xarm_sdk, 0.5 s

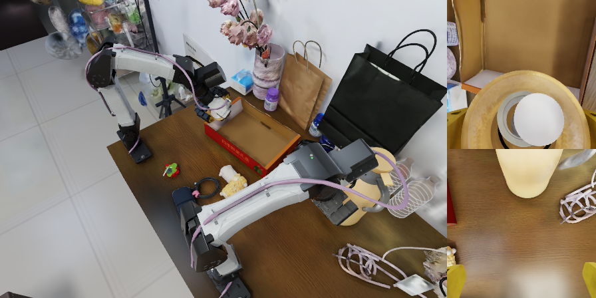R 275 -359 308, 45 1 -89, -3 -100 -2, 94. L 323 155 150, 45 -9 -89, -88 -20 -43, 83. Camera -99 -452 909, 35 47 -81, 80 -59 0
right.set_servo_cartesian([275.3, -359.3, 308.1, -178.5, -26.7, -2.6])
right.set_gripper_position(850)
left.set_servo_cartesian([323.4, 155.0, 150.2, -154.1, -10.1, -81.9])
left.set_gripper_position(743)

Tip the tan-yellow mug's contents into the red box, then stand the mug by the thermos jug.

right.set_servo_cartesian([275.2, -359.3, 308.1, -178.5, -26.7, -2.6])
left.set_servo_cartesian([371.7, 149.9, 173.8, -140.1, -4.1, -79.0])
left.set_gripper_position(610)
